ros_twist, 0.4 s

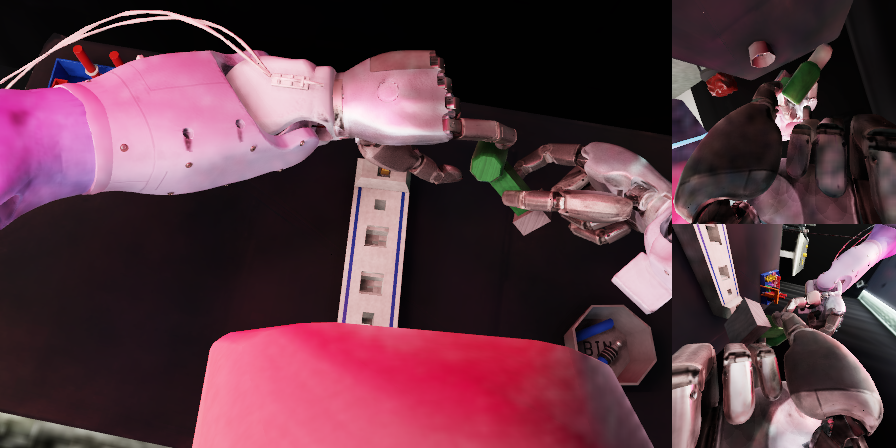R 436 -125 229, -7 87 -48, -78 25 57, 22, tips -50 -73 198, -47 -104 198, -28 -75 101, -8 -76 93, 11 -84 84. L 457 -74 262, 9 -72 -68, 33 -63 71, 48, tips -53 66 197, -50 124 197, -28 79 96, -7 80 91, 13 87 82. Camera 172 37 790, 34 4 -94, 13 -99 0

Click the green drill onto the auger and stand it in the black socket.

right_twist: {linear: {x: 0.000, y: 0.000, z: 0.000}, angular: {x: 0.00, y: 0.00, z: 0.00}}
right_gripper: {position: 0.000}
right_thumb: {thumb_x: 0.000, thumb_y: 0.000, thumb_z: 0.000}
right_index: {index_x: 0.000, index_y: 0.000, index_z: 0.000}
right_middle: {middle_x: 0.000, middle_y: 0.000, middle_z: 0.000}
right_ring: {ring_x: 0.000, ring_y: 0.000, ring_z: 0.000}
right_little: {little_x: 0.000, little_y: 0.000, little_z: 0.000}
left_twist: {linear: {x: 0.001, y: -0.013, z: -0.012}, angular: {x: 0.00, y: 0.00, z: 0.00}}
left_gripper: {position: 0.051}
left_thumb: {thumb_x: 0.000, thumb_y: 0.000, thumb_z: 0.000}
left_index: {index_x: 0.000, index_y: 0.000, index_z: 0.000}
left_middle: {middle_x: 0.000, middle_y: 0.000, middle_z: 0.000}
left_ring: {ring_x: 0.000, ring_y: 0.000, ring_z: 0.000}
left_little: {little_x: 0.000, little_y: 0.000, little_z: 0.000}
